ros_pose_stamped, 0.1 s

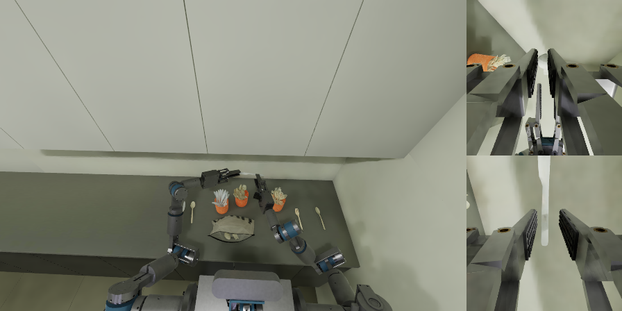R 610 -74 384, 96 20 -22, 25 -16 96, 27. L 638 38 391, 50 -80 -31, 26 -21 94, 11. Camera -41 18 1283, 67 4 -74, 5 -100 -1
right_pose: {position: {x: 0.6096, y: -0.0737, z: 0.3839}, orientation: {x: 0.552, y: 0.551, z: 0.523, w: 0.343}}
right_gripper: {position: 0.0266}
left_pose: {position: {x: 0.6384, y: 0.0381, z: 0.3906}, orientation: {x: 0.766, y: 0.265, z: 0.132, w: 0.571}}
left_gripper: {position: 0.0113}

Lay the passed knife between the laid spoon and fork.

right_pose: {position: {x: 0.6157, y: -0.0745, z: 0.3812}, orientation: {x: 0.549, y: 0.553, z: 0.528, w: 0.337}}
right_gripper: {position: 0.0256}
left_pose: {position: {x: 0.6383, y: 0.0381, z: 0.3905}, orientation: {x: 0.766, y: 0.265, z: 0.132, w: 0.571}}
left_gripper: {position: 0.0040}
